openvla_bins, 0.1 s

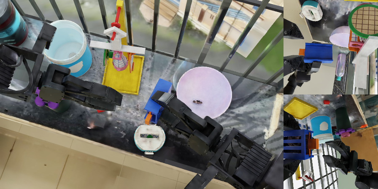R 34 18 737, -77 -56 31, 0 -48 -88, 56. L -63 17 716, 91 29 29, 38 -32 -86, 35. Camera 891, 0 -29 -96

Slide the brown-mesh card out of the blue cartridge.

125 125 131 130 121 140 36 129 128 128 128 128 128 88
